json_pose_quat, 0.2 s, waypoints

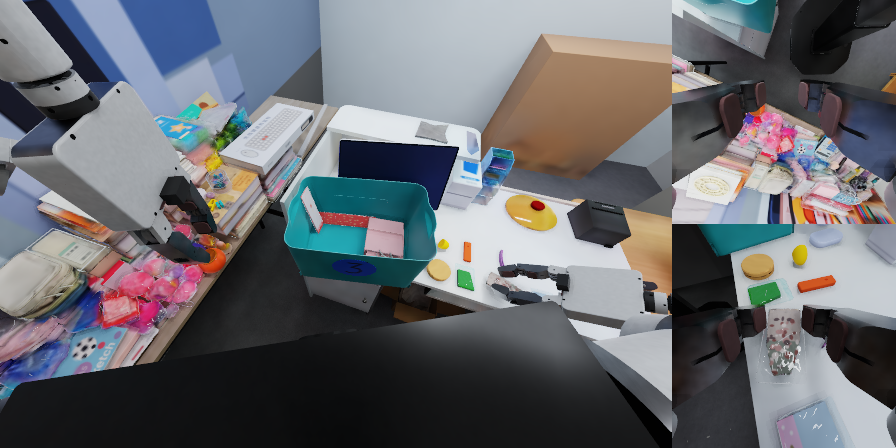R 253 -586 40, 51 52 -68, 69 -72 -3, 55. L 331 234 346, 1 1 -100, -100 4 0, 60. Base. Head -8 54. Camera 62 -10 745, 57 -8 -81, -14 -99 0
{"right": {"position": [0.253, -0.586, 0.040], "rotation": [0.160, -0.854, -0.335, -0.364], "gripper": 0.055}, "left": {"position": [0.331, 0.234, 0.346], "rotation": [0.004, -0.691, 0.723, 0.001], "gripper": 0.060}, "base": [0.000, 0.000, 0.000], "head": [-0.148, 0.950]}

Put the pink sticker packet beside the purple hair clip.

{"right": {"position": [0.253, -0.586, 0.027], "rotation": [0.161, -0.852, -0.338, -0.366], "gripper": 0.053}, "left": {"rotation": [0.002, -0.694, 0.720, 0.001]}, "base": [0.000, 0.000, -0.001], "head": [-0.149, 0.944]}
